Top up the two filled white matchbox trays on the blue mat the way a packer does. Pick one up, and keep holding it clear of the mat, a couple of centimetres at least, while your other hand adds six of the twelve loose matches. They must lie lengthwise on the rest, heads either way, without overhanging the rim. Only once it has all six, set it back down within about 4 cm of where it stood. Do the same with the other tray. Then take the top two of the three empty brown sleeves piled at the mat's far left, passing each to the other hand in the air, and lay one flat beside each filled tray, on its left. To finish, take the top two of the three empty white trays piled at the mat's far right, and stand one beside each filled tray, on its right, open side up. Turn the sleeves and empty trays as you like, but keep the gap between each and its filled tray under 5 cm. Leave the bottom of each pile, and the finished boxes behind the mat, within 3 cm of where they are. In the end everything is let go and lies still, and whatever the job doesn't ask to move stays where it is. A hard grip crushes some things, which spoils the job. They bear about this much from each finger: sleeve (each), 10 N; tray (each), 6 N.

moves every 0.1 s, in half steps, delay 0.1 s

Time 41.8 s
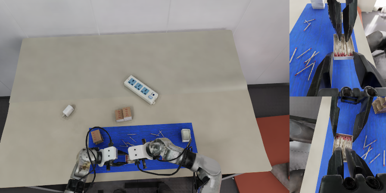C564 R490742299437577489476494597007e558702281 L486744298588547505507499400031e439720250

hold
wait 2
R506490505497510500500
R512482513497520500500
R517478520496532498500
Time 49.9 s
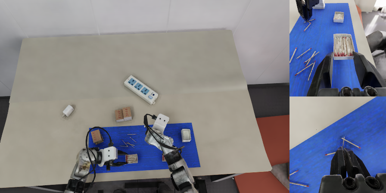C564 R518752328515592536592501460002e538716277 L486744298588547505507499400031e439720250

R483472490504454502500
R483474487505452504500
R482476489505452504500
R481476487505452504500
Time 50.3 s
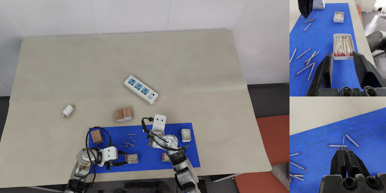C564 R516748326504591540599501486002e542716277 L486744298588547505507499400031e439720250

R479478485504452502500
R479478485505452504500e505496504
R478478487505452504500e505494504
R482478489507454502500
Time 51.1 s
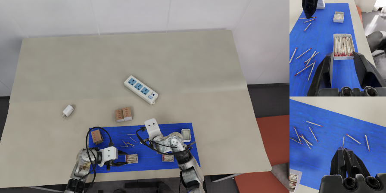C564 R509744320478590539591504542002e547713279 L486744298588547505507499400031e439720250

R482484489507454500500e529462516
R486484491507456500500e535454517
R483486487506456501500
R477488485505456504500
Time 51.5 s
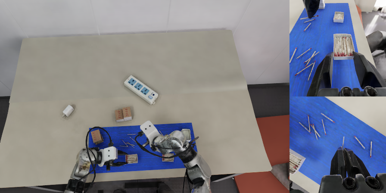C564 R507742318468589533575503566002e551707281 L486744298588547505507499400031e439720250

R480488490507456502500
R481486491507456502500
R480484493508456504500
R480486493508458504500
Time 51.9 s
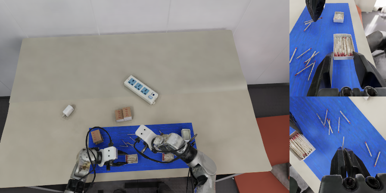C564 R503741314459588523554503584001e554701283 L486744298588547505507499400031e439720250

R478486494508456504500
R479484495508456504500
R480484497508458504500
R480484497509458506500
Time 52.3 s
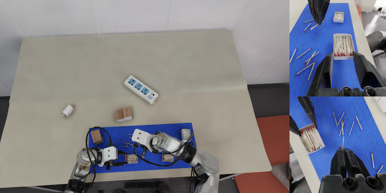C564 R499741311453587512529502596001e555696284 L486744298588547505507499400031e439720250

R479484498509458506500
R479484498511456505500
R477484499511458505500
R477484499509460506500
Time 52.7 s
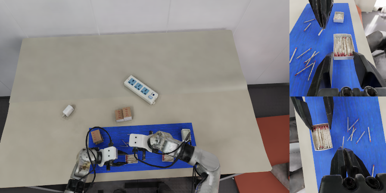C564 R496740308450586500502500600001e554693285 L486744298588547505507499400031e439720250

R480484503508466507500
R482484506508472507500
R482484506509474506500
R481484504509474506500
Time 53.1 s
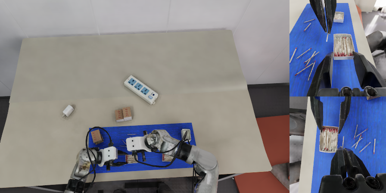C564 R493740306449586490480499598001e552692286 L486744298588547505507499400031e439720250

R481484504508472504500
R486484508506482505500
R489484513506492505500
R493484515506500505500
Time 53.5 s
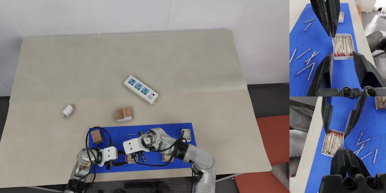C564 R491740304451586484465498594001e550692286 L486744298588547505507499400031e439720250

R495484516505502504500
R493484515504504505500
R493484515504504505500
R494486512504502505500
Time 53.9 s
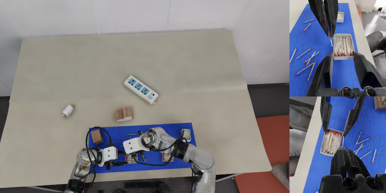C564 R490740305451586485465497594001e550692286 L486744298588547505507499400031e439720250

R496490508
R498494504
hold
hold
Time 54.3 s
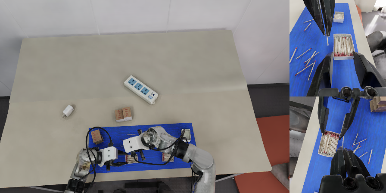C564 R490739306449585486466495594001e550692286 L486744298588547505507499400031e439720250

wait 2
R501504487502508499500
R501508477500514497500
R500510470499518496500
R497510472496514498500
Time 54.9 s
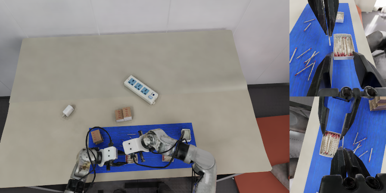C564 R490739304450586490470493595001e551692286 L486744298588547505507499400031e439720250

R499510478496512498500
R500512483497510500500
R501514482497512500500
R500512483497508500500
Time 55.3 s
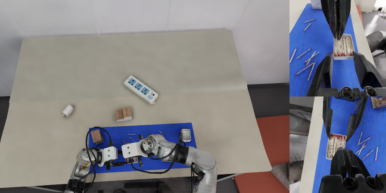C564 R490740301450586494476493597001e551693286 L486744298588547505507499400031e439720250

R501512487498508497500
R500514490498508497500
R500512490497506500514
R498508491496502501507
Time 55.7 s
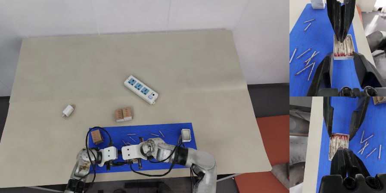C564 R490742300451587497481493598004e552694286 L486744298588547505507499400031e439720250

R498504491
R500504493
R498502491
R498502491
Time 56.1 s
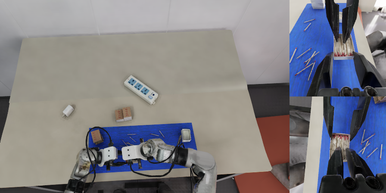C564 R490742300451587497482493598008e552694286 L486744298588547505507499400031e439720250

R498502494
hold
hold
hold
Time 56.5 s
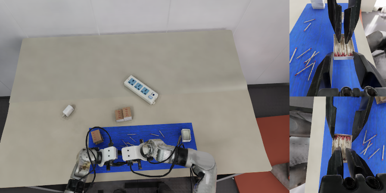C564 R490743299451587495481495598007e552694285 L486744298588547505507499400031e439720250

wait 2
R513488515500506500500
R526476528498510501500
R543478545497516502505
R550486555498520504505
R545494551499518506500
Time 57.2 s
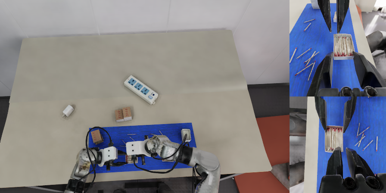C564 R495740304450587498489496599010e555693285 L486744298588547505507499400031e439720250

R549504553499520506500
R554510560498520504500
R550510558500518503500
R551516559501520502500
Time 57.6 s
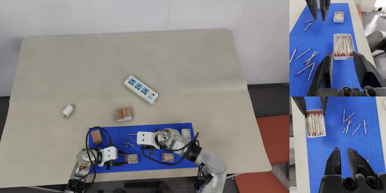C564 R503741313447585501501500600012e559693283 L486744298588547505507499400031e439720250

R552520554501520502500
R552520554501518502500
R536512538501512502500
R528514531503510500500
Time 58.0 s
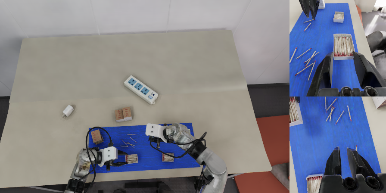C564 R511745321446584506513501599012e560695282 L486744298588547505507499400031e439720250

R521518522500508500500
R520520520500508500500
R517516520502506499500
R515512517502506499500
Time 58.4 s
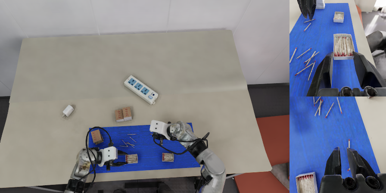C564 R514748325446584508519502598012e560697282 L486744298588547505507499400031e439720250

R512510513
R513510511502504499500
R514510512
R514510512502504499500
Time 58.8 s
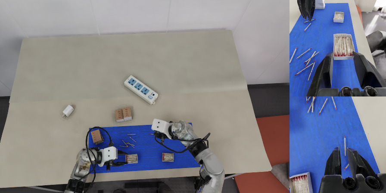C564 R516750327446583510522503597012e559698282 L486744298588547505507499400031e439720250

R509508508
R506504505
R504500502
R504500502
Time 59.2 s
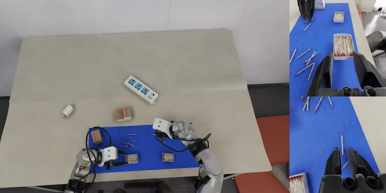C564 R517752328445583511524503597012e558699282 L486744298588547505507499400031e439720250

R504500502
R504500502
hold
hold
hold
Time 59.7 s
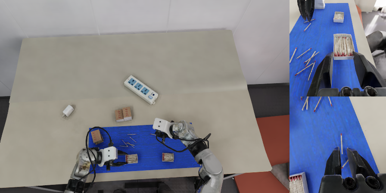C564 R517752328446583511524502597012e558699282 L486744298588547505507499400031e439720250

R496506501
R491512504
R489514505
R496516505
R498518501
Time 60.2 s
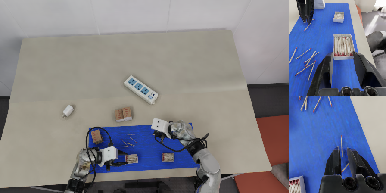C564 R516753328446583511523502597012e556700282 L486744298588547505507499400031e439720250

R498514501
R502514499
R505514496
R504514495500502500495
